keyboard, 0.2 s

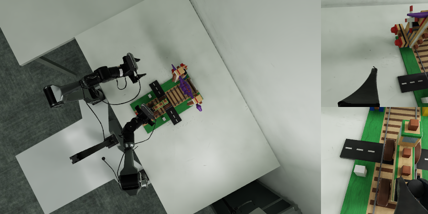R -49 1214 35, 51 71 49, 68 1 -73, 17. L -102 1076 256, 70 65 30, 39 1 -92, 77. Camera 1331, 0 100 4, 100 0 0

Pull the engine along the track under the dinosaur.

R> a12 s8 x3
